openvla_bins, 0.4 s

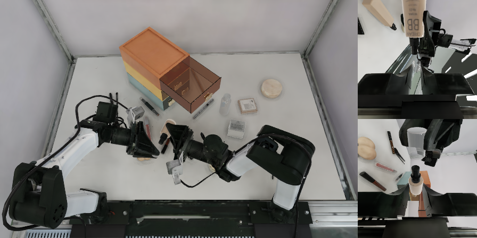R -34 41 903, -92 -30 26, -3 -60 -80, 36. L -79 109 847, 94 19 28, 34 -46 -82, 21. Camera 949, -3 -51 -86

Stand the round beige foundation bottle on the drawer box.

130 125 130 129 128 128 66 127 133 125 128 129 128 19
